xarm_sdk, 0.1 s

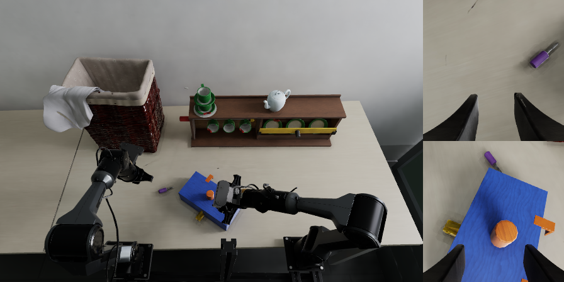R 170 -7 142, 34 61 -71, 93 -31 18, 51. L 256 293 160, 22 2 -97, -29 -95 -9, 31. Camera -158 4 998, 55 0 -83, -3 -100 -3
right.set_servo_cartesian([169.6, -7.0, 141.7, 165.6, -42.5, 81.3])
right.set_gripper_position(437)
left.set_servo_cartesian([255.7, 293.0, 159.6, -174.9, -11.9, -17.9])
left.set_gripper_position(267)

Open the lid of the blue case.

right.set_servo_cartesian([166.4, -11.2, 137.8, 164.7, -52.4, 69.0])
right.set_gripper_position(444)
left.set_servo_cartesian([252.0, 316.5, 184.7, -178.9, -19.8, 0.3])
left.set_gripper_position(271)
